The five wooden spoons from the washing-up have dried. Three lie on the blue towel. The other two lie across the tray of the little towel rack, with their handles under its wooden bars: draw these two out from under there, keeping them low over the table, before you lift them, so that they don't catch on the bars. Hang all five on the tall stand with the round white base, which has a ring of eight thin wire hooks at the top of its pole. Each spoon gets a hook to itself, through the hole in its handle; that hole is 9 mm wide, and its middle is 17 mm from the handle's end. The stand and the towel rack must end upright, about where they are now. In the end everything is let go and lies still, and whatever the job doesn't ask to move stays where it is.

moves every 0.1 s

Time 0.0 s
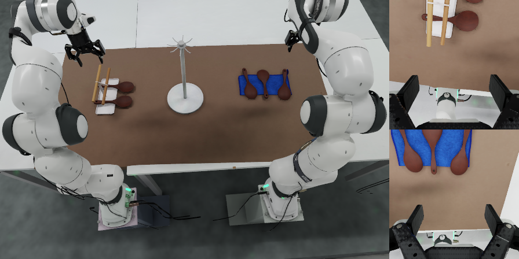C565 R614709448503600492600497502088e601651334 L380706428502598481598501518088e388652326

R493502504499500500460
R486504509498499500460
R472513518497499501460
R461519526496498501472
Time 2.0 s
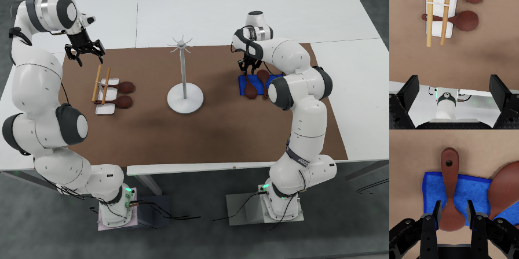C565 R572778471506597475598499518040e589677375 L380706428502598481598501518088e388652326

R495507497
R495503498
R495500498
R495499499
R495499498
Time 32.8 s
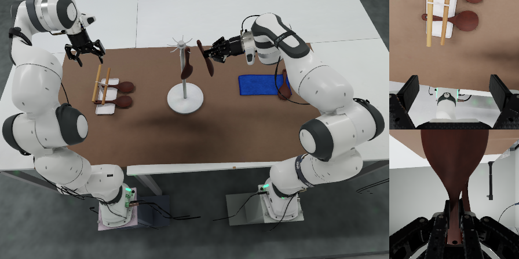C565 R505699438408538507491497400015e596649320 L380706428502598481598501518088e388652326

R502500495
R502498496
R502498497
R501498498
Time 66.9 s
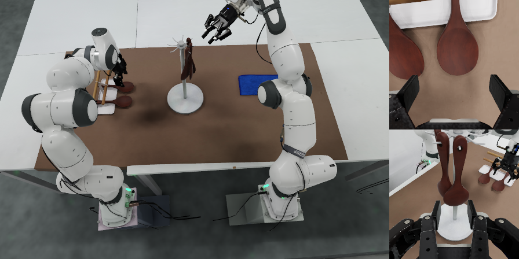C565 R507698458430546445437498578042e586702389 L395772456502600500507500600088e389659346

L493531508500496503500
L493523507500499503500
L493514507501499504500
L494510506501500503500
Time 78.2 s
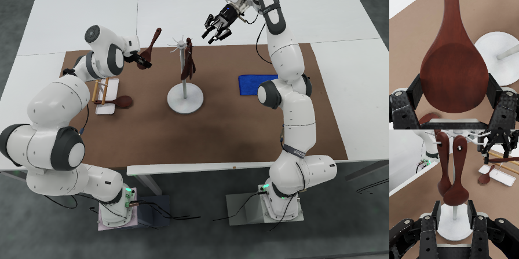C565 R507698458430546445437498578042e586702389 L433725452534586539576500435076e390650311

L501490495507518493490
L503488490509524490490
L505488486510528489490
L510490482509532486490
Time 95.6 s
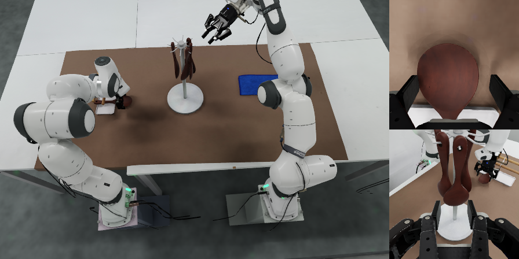C565 R507698458430546445437498578042e586702389 L391788432499600501506501400088e391654334

L502512507
L502511507
L502510507
L502509507
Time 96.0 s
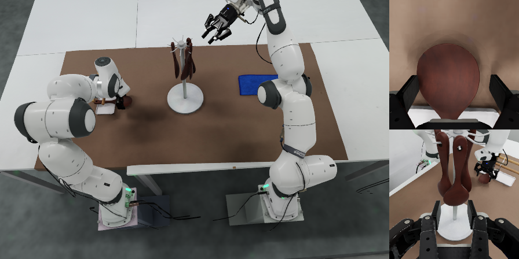C565 R507698458430546445437498578042e586702389 L391788432499600501506501400088e391655335

L503509507
L503509507
L502509506
L501506506
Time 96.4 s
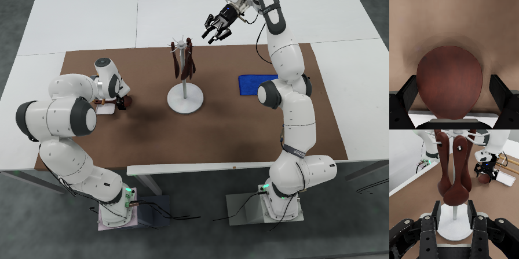C565 R507698458430546445437498578042e586702389 L392791433501600501506501400088e391655336

L500503505
L500499505
L501498503
L501497501
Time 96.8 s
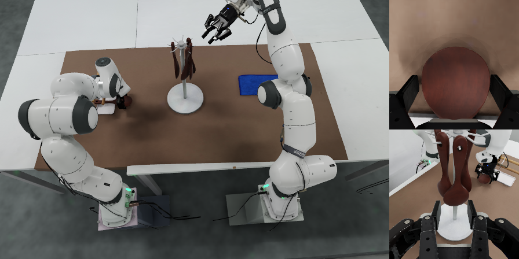C565 R507698458430546445437498578042e586702389 L392791435501600501506501400088e392656338

L500498498
L500499497
L500499497
L500499497
L500499497
L500499497
L500499497
L500499497
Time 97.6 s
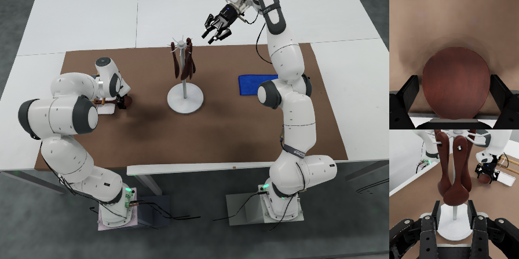C565 R507698458430546445437498578042e586702389 L392791435501600501506501400088e392656338

L500499498
L500499498
L500498499
L500499499500500500460
L500499499500500500460
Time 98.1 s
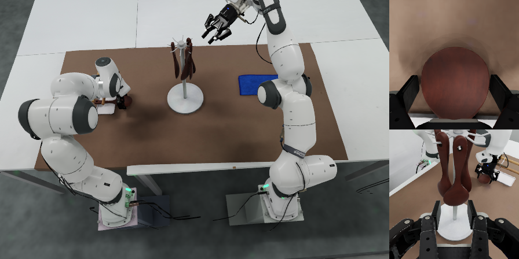C565 R507698458430546445437498578042e586702389 L392791434501600500506500400082e392656338

L500498499500500500460
L500499499500500500460
L500496499500500500460
L500492499500500500460
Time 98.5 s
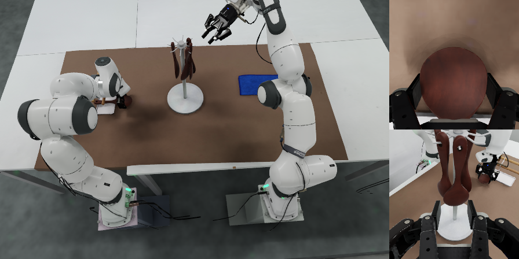C565 R507698458430546445437498578042e586702389 L392791434501600500506500400076e392656337

L502488500
L504484500
L513485501
L520487502
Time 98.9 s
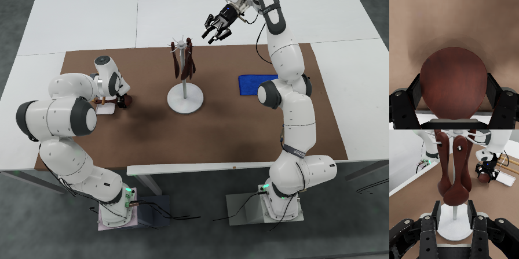C565 R507698458430546445437498578042e586702389 L393788434502600500505500400076e392655336

L531491502
L538494503
L546495504
L550496504
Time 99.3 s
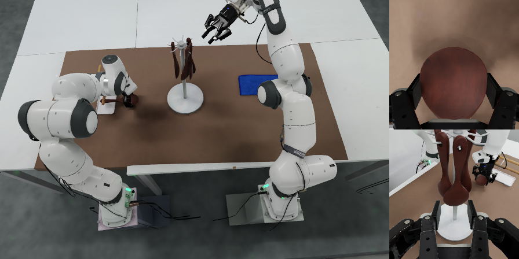C565 R507698458430546445437498578042e586702389 L404787434503600500504500400076e393655335

L553497505
L555499506
L547484506
L539470506
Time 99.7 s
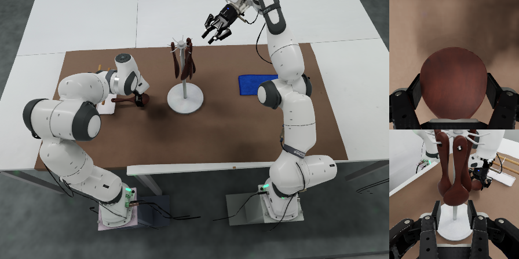C565 R507698458430546445437498578042e586702389 L420784433503600500504500400076e396655334

L531450501500501504490
L526435494501502505490
L524426483502510509490
L524423474503516513490
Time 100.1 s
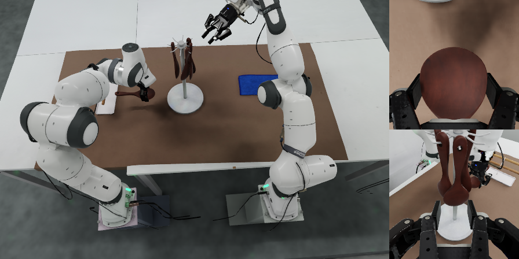C565 R507698458430546445437498578042e586702389 L429768431500600498498498400076e395653328

L525428467505523518490
L527434464507528521490
L528443463509531522490
L528449463511532522490
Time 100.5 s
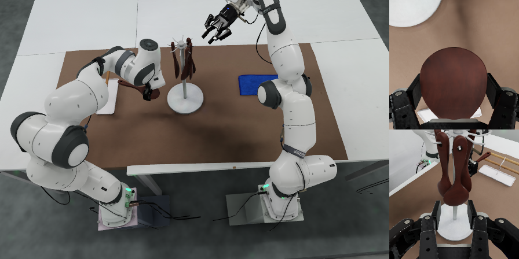C565 R507698458430546445437498578042e586702389 L439749420482598505469499405076e393651316

L527454464512534522490
L526457464514535521490
L522464467514532518490
L518469470514529515490
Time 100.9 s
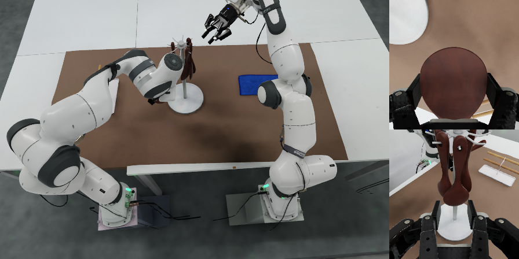C565 R507698458430546445437498578042e586702389 L450737408468592523440499420076e391650306

L512476477513524512490
L508481483512520510490
L504486490510515507490
L502489495508511505490
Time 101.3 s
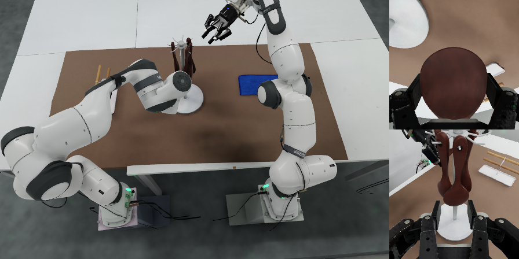C565 R507698458430546445437498578042e586702389 L454732402465586536426498433076e388650300

L501491500506507503490
L500493504505505502490
L500494505505504501490
L500495505505503501490
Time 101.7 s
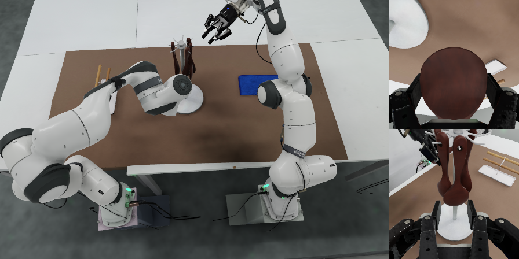C565 R507698458430546445437498578042e586702389 L454732401465586538424498435076e387651298

L501495505505503500490
L501494505505503500490
L502495503504502500490
L501497502
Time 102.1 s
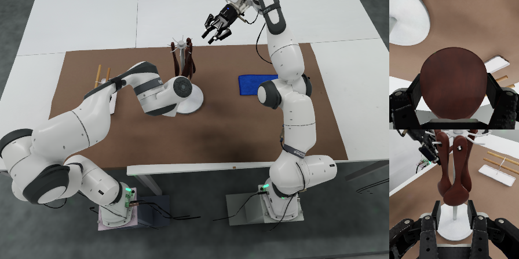C565 R507698458430546445437498578042e586702389 L454730402465584542422499437076e387651298

hold
hold
hold
hold
